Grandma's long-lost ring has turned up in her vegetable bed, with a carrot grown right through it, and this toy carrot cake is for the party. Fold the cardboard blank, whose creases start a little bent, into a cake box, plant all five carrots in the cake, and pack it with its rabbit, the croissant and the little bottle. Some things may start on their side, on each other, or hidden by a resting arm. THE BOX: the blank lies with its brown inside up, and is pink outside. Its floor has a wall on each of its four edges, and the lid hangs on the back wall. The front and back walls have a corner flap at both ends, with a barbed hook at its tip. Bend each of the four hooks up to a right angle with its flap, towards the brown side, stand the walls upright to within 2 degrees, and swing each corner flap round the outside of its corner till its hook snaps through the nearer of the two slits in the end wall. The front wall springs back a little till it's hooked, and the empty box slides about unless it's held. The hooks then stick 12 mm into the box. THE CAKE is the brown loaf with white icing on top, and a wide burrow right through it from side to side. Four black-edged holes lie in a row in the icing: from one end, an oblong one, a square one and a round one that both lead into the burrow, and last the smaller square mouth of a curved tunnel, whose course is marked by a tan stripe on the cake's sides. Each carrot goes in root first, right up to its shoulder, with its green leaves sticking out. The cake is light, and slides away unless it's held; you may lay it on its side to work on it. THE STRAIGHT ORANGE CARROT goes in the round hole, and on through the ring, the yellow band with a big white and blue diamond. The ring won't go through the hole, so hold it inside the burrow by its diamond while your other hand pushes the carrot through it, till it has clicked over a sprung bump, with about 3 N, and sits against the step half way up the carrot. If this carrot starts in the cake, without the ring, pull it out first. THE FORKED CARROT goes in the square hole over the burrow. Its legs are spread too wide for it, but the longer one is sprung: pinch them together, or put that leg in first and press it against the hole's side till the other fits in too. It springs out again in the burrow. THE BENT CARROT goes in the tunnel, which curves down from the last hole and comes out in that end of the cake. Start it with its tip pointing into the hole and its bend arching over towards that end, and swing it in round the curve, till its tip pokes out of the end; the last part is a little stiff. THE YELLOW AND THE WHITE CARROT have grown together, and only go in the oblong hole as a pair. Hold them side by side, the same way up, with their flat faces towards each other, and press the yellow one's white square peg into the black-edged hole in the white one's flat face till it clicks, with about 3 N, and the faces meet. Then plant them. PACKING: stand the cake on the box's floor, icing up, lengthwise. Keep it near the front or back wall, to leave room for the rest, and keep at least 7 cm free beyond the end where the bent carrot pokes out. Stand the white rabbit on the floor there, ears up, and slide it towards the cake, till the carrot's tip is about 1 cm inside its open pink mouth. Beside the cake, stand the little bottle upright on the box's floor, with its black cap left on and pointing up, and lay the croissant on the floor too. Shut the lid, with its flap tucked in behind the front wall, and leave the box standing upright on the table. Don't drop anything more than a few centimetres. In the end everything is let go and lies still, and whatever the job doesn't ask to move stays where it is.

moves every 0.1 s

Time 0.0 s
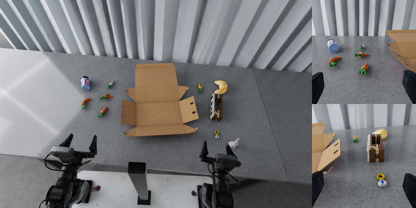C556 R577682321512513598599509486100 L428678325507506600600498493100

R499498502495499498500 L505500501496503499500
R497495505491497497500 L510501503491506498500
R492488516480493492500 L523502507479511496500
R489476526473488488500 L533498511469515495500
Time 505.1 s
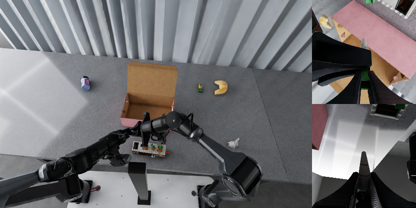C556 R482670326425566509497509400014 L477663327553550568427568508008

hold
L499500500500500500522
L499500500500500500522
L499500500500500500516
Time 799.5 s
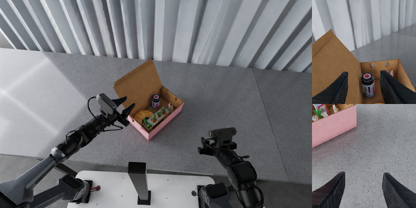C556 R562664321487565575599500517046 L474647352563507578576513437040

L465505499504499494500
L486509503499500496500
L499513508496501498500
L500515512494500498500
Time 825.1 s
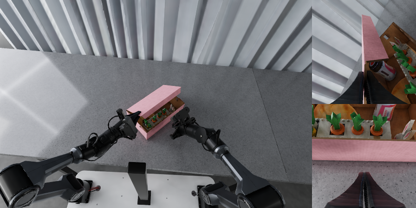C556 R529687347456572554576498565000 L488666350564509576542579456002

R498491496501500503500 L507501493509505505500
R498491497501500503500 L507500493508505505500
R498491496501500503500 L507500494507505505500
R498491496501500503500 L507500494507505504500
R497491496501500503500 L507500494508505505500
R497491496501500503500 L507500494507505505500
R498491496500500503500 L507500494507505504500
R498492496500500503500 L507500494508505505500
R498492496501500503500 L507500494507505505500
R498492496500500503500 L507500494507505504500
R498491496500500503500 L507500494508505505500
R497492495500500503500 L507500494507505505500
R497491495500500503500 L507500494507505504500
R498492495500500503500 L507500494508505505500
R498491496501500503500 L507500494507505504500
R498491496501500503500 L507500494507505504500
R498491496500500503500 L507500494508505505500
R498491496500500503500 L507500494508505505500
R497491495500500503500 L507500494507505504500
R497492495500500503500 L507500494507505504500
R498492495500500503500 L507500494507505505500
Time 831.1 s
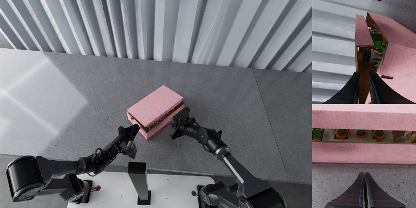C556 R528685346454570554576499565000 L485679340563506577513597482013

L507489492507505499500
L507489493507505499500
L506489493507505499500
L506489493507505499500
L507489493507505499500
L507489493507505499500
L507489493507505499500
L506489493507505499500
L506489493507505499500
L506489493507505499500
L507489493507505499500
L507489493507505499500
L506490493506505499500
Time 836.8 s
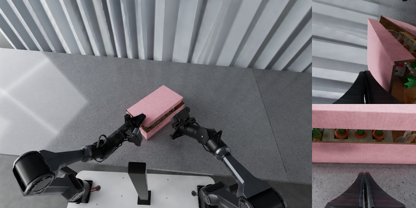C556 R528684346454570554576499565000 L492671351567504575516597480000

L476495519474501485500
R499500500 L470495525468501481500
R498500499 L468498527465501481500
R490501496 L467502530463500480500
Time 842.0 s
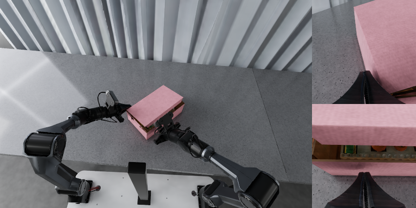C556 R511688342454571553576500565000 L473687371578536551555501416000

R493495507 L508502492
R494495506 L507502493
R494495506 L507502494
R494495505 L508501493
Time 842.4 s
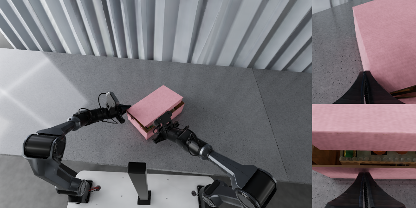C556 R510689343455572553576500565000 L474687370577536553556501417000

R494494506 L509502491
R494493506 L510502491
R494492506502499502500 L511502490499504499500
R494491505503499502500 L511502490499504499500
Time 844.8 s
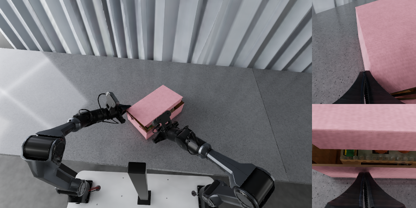C556 R509689343455573551575500566000 L474687370575536555559501419000

R495490506504500503500 L511502490499506500500
R495490506503500503500 L511502491499505499500
R495490506503500503500 L511502491500505500500
R495490505503500503500 L511502491500506500500
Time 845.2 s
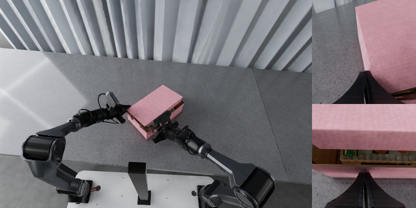C556 R509689343455573551575500566000 L474687370575536555559501419000

R495490506503500503500 L511502490500506500500
R494489506503500503500 L512502490500506500500
R494488507503500503500 L513502489500506500500
R493487508503500503500 L514502487500506500500
R492485509504500503500 L515502486500506500500
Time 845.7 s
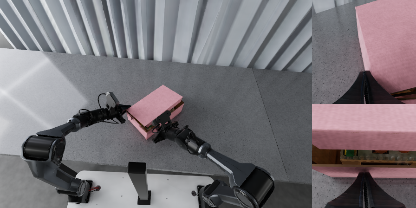C556 R509689343456574551575500566000 L474687370575537556559501420000

R491484509504500503500 L516502485500506499500
R491483510504500504500 L517502484499506499500
R490482511505500504500 L519502483499507499500
R489481511505499504500 L519502483500507499500
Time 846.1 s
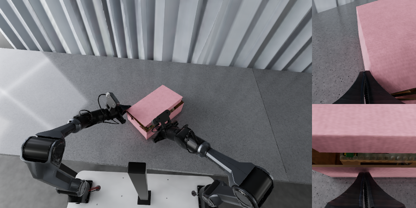C556 R509689343457575550575500566000 L474687370574537557561502420000

R489481511505500505500 L520502482499508499500
R489480511506500505500 L519502482499508499500
R489480510506500506500 L519502483499508498500
R489481510506499506500 L519502483499508498500
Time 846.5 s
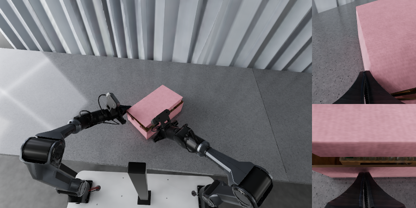C556 R509689343457575550575499566000 L474687370573537558561503421000

R489481510506499506500 L519502483499508498500
R489480510506499506500 L519502483498508498500
R489481510506500506500 L519502484498508498500
R489481510506500506500 L519502484498509498500
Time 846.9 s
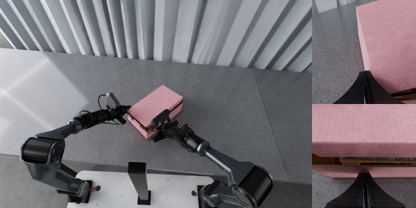C556 R509689343457575550575499566000 L474687369573537558561503421000

R489480510506500506500 L519502484498509498500
R489481510506500506500 L519502484498508498500
R489481510506500506500 L519502484498509498500
R489480510506500506500 L519502484498509498500
R489480510506500506500 L519502484498508498500
R489480510506500506500 L519502483499508498500
R489480511506500506500 L520502483499509498500
R488479511506500506500 L521502482499509498500
R487477512506499506500 L522502481498509498500
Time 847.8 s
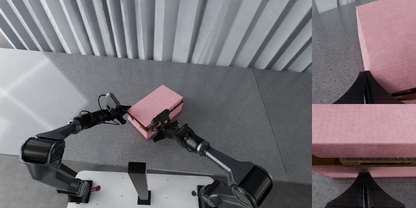C556 R509689343458576549575500566000 L474687369573537558561503421000

R486476513506499506500 L523502480498509498500
R486475513507499506500 L524502479498509498500
R486475513507500507500 L524502479498509498500
R485474513508500507500 L524502478498509497500
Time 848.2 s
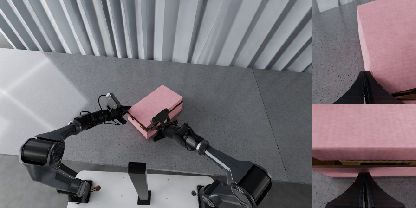C556 R509689344459577548575499566000 L474687369572537559562503422000

R485475513508500508500 L524502479498510497500
R486475513508500508500 L524501479499510497500
R486475513508499508500 L523501481499510497500
R486475513508499508500 L523501481499510497500
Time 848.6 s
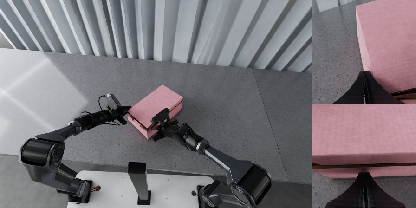C556 R509689344459577548575499566000 L474687369572537559563503422000

R486475512508499508500 L522501481499510497500
R486475511508499508500 L522501481499510497500
R488476509508500508500 L519501484499510497500
R490478507508500508500 L517501487499511498500
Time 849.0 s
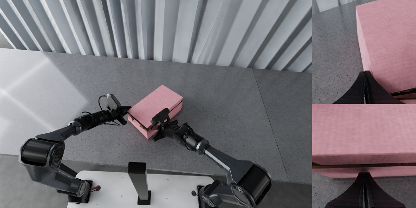C556 R509689344459577548575499566000 L474687369572537559562503422000

R492479504508500508500 L513500491499510498500
R496481502508499507500 L509500496498510497500
R498483499507499507500 L505500500499509497500
R501485497506499506500 L501500504499507498500
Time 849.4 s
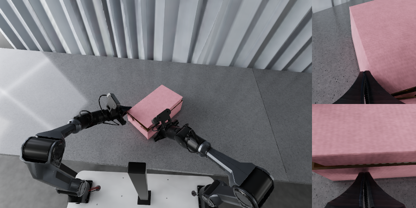C556 R509688344456574551576500565000 L475687368576537554557501418000

R503489494505499504500 L496500508500505499500
R506495491503499503500 L492500512500503499500
R508498490 L489500515
R508499490 L488500516
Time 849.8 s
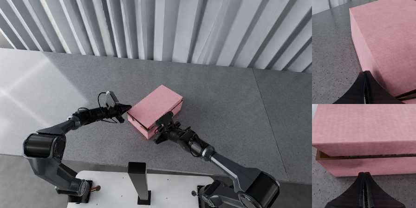C556 R511687341454572552575500566000 L473686371578536551554502416000

R506498493 L490500513
R504497495 L492501510
R502496498 L495501507
R501496499 L497501505
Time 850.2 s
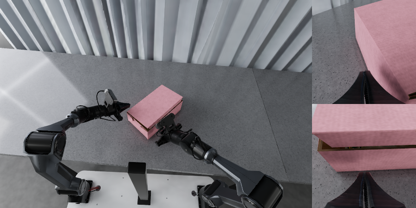C556 R512688339454571553575500566000 L471687373578536551554502416000

R501496500 L498501504
R501496500 L498501504
R501496500 L498501504
R500496500 L498501504
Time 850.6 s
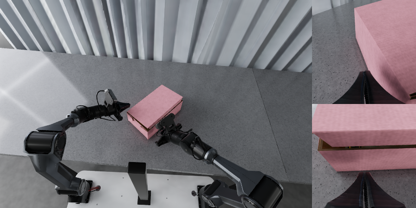C556 R512688339453571553575500566000 L471687373578536551554501416000

R500496500 L498500503
R500496500 L499500502
R500497500
R500497500
R501497500
R501497500
R500497500
R500498500
R501498500
hold
hold
R500498500
R500498500
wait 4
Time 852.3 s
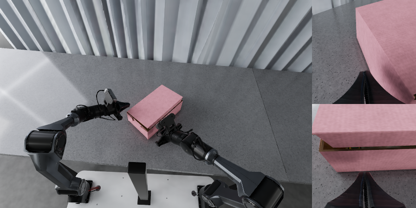C556 R512687339453570553575500566000 L471687374578536551554501416000

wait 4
R504496501 L499493500
R508492503 L499487500500499500500
R519483506501501500540 L502472496500496500500
R527475508500502500540 L505458492501494500500
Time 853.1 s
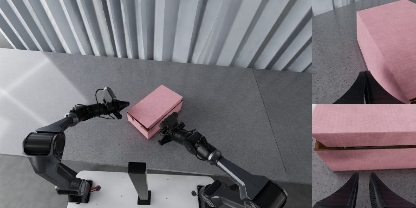C556 R516684340453569555575499566023 L471682374578536552556499417000

R532468510500502500537 L516460482501492500500
R533465510500501500517 L527469474500492500500
R533466509500501500505 L535484467499491501500
R532466508 L536494465498490500500
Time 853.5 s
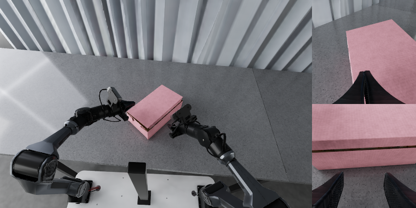C556 R529672344455568558578497563050 L482671364575534557560501420000

R526472506499500501500 L535500466498489500500
R521476504 L534504467499489500500
R510486501498499502500 L530506470500489501500
R502493499498498503500 L518508480500492503500
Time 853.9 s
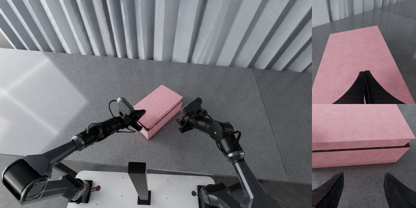C556 R536665346457568559578496562050 L495670352568533565570498428000

R497497497497498503500 L515508483500494503500
R496498497497499503500 L513506485500496502500
R496498497497499503500 L512510486502499503500
R496499498497499503500 L508513489502500503500
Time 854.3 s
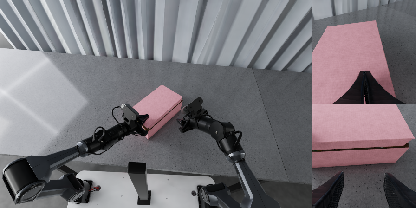C556 R537665346456568559578496563050 L497673348565535568573496432000

R495499498497499503500 L505516492503502503500
R495499498497499503500 L505517494504503503500
R495499498497499503500 L505517496504503502500
R495498498497499503500 L506517496505504502500
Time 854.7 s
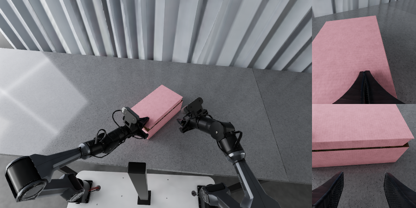C556 R537665346456568559578496563050 L497676348564533569574496433000

R495499498497499503500 L505522494504504503500
R495499498497499503500 L504526492502504505500
R495499498497499503500 L502530490501504506500
R495499498497499503500 L501533489500504507500
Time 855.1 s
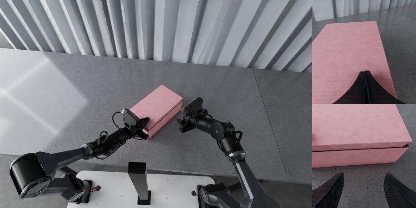C556 R537665346456568559578496563050 L498678348565529570574495433000

R495499498497499503500 L501533489500505507500
R495499498497499503500 L501532488499505508500
R496500498498499502500 L501531488498505508500
R497502499 L500531489497505509500
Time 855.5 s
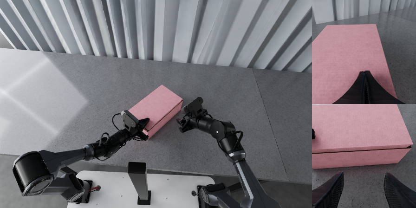C556 R536664346455567558578498563050 L498679348565525571574496433000

R498502500 L501530489496505510500
R499502500 L500530489496504509500
R499502500 L500530489496504509500
R499502500 L501530489496505510500
R499502500 L501530489496505510500
R499502500 L501530489496505510500
R499502500 L500530489496505509500
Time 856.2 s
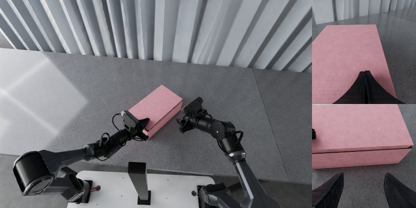C556 R536664346454567558577498563050 L498679348565525571574496433000

R499502500 L500530489496505510500
L500530489496504509500
R499502500 L500530489496504509500
R499502500 L501530489496505510500
L501530489496505510500
L500530489496504509500
R499502500 L500530489496504509500
L501530489496505510500
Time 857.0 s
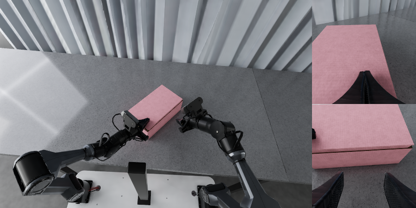C556 R536664346454568558577499563050 L498679348565525571574496433000

L501530489496505509500
L501530489496504509500
L500530489495504509500
L501530489496505509500
L501529489496505509500
L500531489495505510500
L500532489495504510500
L500536488494504511500
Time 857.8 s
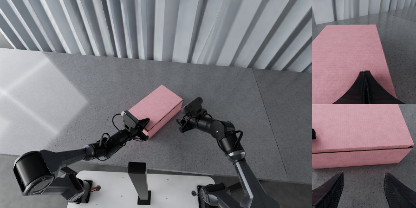C556 R536664346454568558577499563050 L498679348565525571574496433000

L500540487493505512500
L499544487492505513500
L499546486491505513500
L498546486491505513500
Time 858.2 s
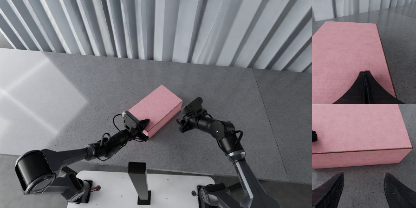C556 R536664346454568558577499563050 L498681348565527571574497433000

L498548485490505513500
L498548485490505513500
L497548485490505513500
L497548485491505514500
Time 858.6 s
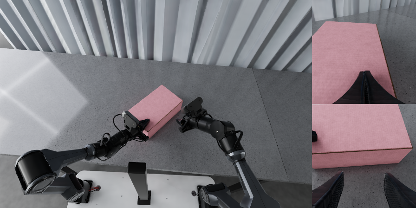C556 R536664346454568558577499563050 L498681348565527571574496433000

L497548485491505514500
L497548485491505514500
L497548485491505514500
L497548485491505514500
L497548485491505514500
L497548485491505514500
L497548485491505514500
L497548485491505514500
L497548485491505514500
L497544486491505513500
L498540487492505513500
L498531489493504511500
L499522491495504510500
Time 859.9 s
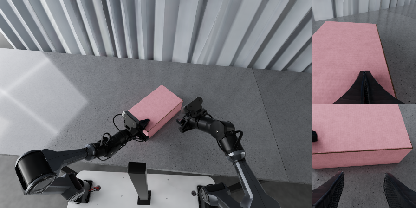C556 R536664346454568558577499563050 L498681348565528571574496433000

L500512493496504509500
L500502495499505507500
L500490495500505506500
L500477496501504505500
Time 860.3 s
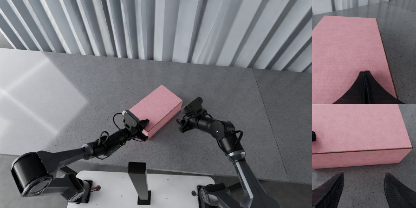C556 R536664346454568558577499563050 L497681347564534568574496432000

L493470493502504504540
L487465491504504502540
L472475486504504502540
L460487483505504502527
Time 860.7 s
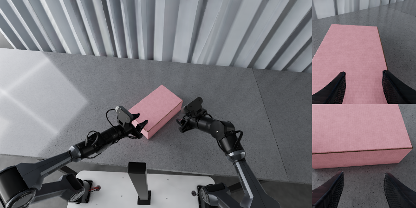C556 R536664346454568558577499563050 L490671345565533569574496433051

L452497480504504502513
L450506477503504504500
L458507478502505504500
L465508481501504504500
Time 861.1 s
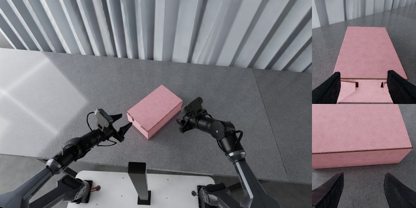C556 R536664346454568558577499563050 L472668341565528570573499432059

L478511487499503504500
L488512493498502504500
L494513499497500503500
L495513502497499503500
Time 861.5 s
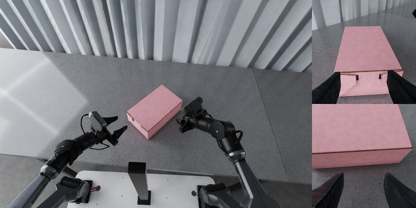C556 R536664346454568558577499563050 L469667337568527568570501429059

L495513504496498503500
L495513504497497503500
L496512504497497503500
L495512505497497503500
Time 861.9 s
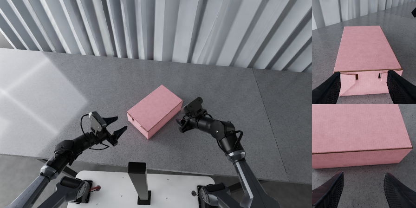C556 R536664346454568558577499563050 L469667337569527567570501428059

L495512506497497503500
L495512506497497503500
L495512506497497503500
L495512506497497503500
L495512505497497502500
L495512505497497502500
L496510504497497502500
L496509505497497502500
